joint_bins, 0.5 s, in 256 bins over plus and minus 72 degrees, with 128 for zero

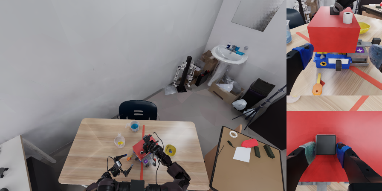R joints 33 28 -48 94 41 -4 -48, 355 -24 164, 49 42 -77, 65 -76 0, 28. L joints 3 -44 40 76 -18 -17 -49, 240 96 149, 66 -75 -1, -75 -66 0, 80. Camera -66 -15 1238, 67 3 -74, 5 -100 1

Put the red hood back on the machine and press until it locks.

127 127 127 124 127 130 131 0 128 128 128 128 128 128 128 225
